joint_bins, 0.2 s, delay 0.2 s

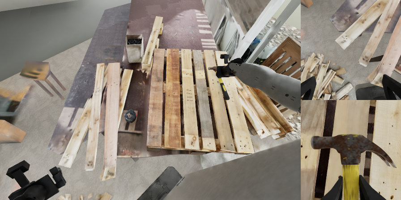R joints 33 -49 -21 84 -79 -37 -26, 348 -749 162, 36 -33 -87, -64 -76 2, 23. L joints -2 65 -28 -129 90 37 -49, 446 259 323, 56 -9 -82, -16 -99 0, 90. Torso joints -57. Base. Head -42 60. Camera 185 5 912, 37 -34 -87, -68 -74 0

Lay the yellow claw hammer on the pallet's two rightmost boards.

126 142 122 132 121 136 101 0 128 128 128 128 128 128 128 253 128 128 128 128 128 128
